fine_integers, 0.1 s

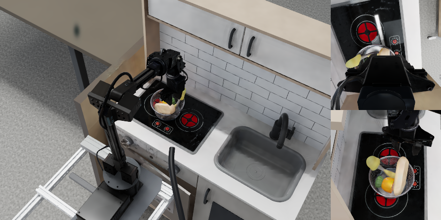R 264 2 125, -6 -7 -100, -98 22 4, 31. Camera -351 -361 1007, 51 32 -80, 53 -85 0
26352,177,12541,19135,-23805,289,3142

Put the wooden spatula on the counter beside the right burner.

26752,816,11399,18448,-23192,-441,4528
